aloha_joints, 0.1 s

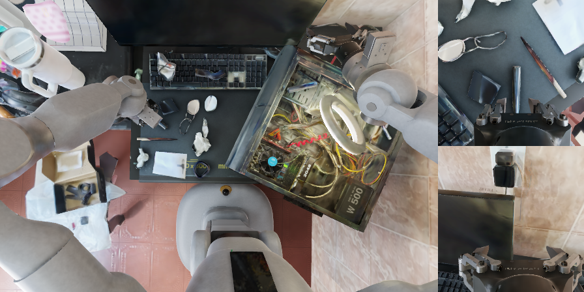R joints -121 -45 67 106 128 -3 29, 657 -221 312, 80 12 -59, 16 -99 1, 102. L joints 136 56 -48 -92 -25 -2 35, 447 299 30, 0 0 -100, -80 60 0, 42. Camera 295 74 971, 5 -2 -100, 2 -100 2
[2.379, 0.970, -0.846, -1.607, -0.433, -0.032, 0.614, 0.42, -2.109, -0.789, 1.174, 1.845, 2.231, -0.053, 0.511, 1.00]

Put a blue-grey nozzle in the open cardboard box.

[2.386, 0.973, -0.849, -1.603, -0.432, -0.027, 0.608, 0.41, -2.109, -0.789, 1.174, 1.845, 2.231, -0.053, 0.511, 1.00]
